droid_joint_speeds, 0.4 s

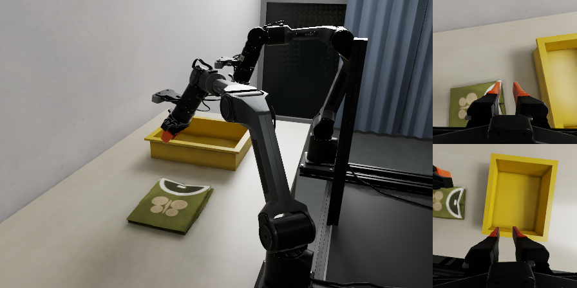R joints -1 80 -67 2 65 0, 302 -252 223, 34 7 -94, 17 -98 -1, 29. L joints -47 130 -121 23 66 -48, 429 -33 154, 52 1 -85, -8 -100 -6, 27. Camera -83 925 596, 32 -86 -40, -94 -35 1

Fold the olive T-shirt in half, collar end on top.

[0.00, 0.00, 0.00, 0.00, 0.00, 0.00, 0.71, 0.00, 0.00, 0.00, 0.00, 0.00, 0.00, 0.72]
